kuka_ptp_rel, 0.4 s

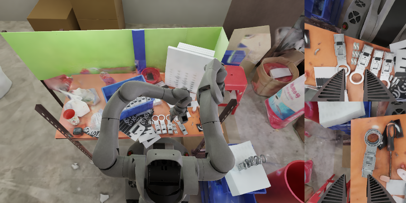R joints 35 10 139 -45 -16 61 -45, 568 -411 111, -3 -20 -98, -8 98 -20, 53. L joints -39 -1 119 -92 -22 14 -63, 427 -106 91, 9 5 -99, -35 94 2, 49. Camera -171 36 1246, 54 2 -84, 3 -100 0

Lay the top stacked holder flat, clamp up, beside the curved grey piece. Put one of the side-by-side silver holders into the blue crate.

R: PTP_REL {A1 2.37, A2 -1.67, A3 1.44, A4 -5.68, A5 3.33, A6 -3.22, A7 0.18}
R: GRIP(54.3)
L: PTP_REL {A1 1.33, A2 -6.27, A3 0.53, A4 6.04, A5 -2.34, A6 2.49, A7 0.20}
L: GRIP(49.9)
